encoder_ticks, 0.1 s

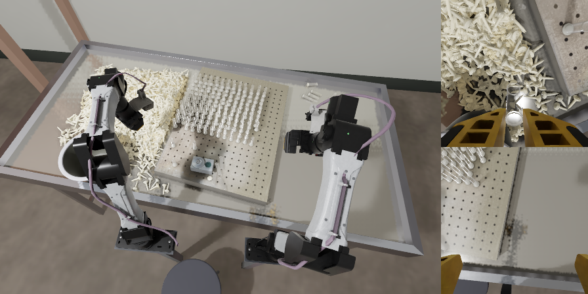R joints -12 77 98 -85 -5 -11, 272 -272 351, 45 0 -89, 1 -100 1, 94. L joints 16 115 109 -80 7 52, 389 325 205, 12 -9 -99, -59 -81 0, 12. Camera -103 -25 958, 49 2 -87, 8 -100 2
1913,2926,3160,1085,1992,1921,94,2233,3351,3287,1143,2128,2644,12

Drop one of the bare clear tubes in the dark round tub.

1913,2926,3160,1085,1992,1921,94,2293,3317,3263,1148,2137,2642,7
